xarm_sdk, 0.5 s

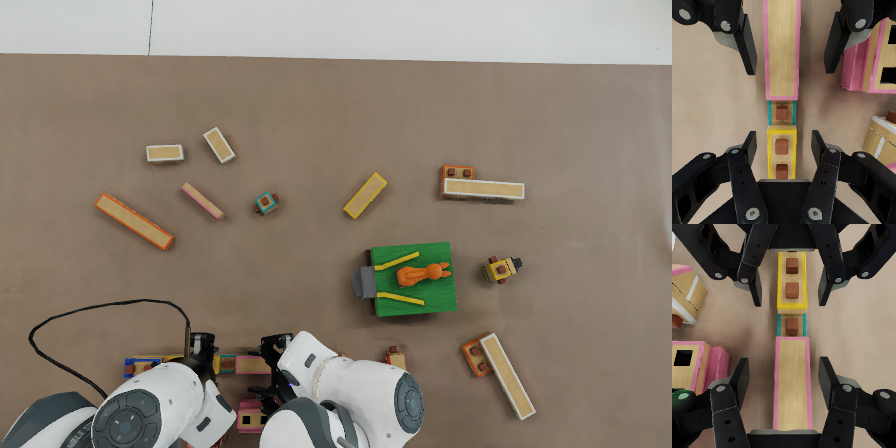R 304 131 48, -2 70 -72, 100 2 -2, 60. L 309 210 40, 0 0 -100, -100 -1 0, 60. Camera 452 1 864, 15 -2 -99, 0 -100 2
right.set_servo_cartesian([304.4, 130.7, 47.9, -178.8, -44.2, 90.1])
right.set_gripper_position(579)
left.set_servo_cartesian([309.2, 210.0, 39.6, 179.8, 0.0, -89.6])
left.set_gripper_position(587)

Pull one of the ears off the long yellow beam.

right.set_servo_cartesian([308.4, 136.4, 49.9, -179.8, -44.9, 90.0])
right.set_gripper_position(577)
left.set_servo_cartesian([309.4, 210.3, 39.6, 179.8, 0.0, -89.6])
left.set_gripper_position(590)
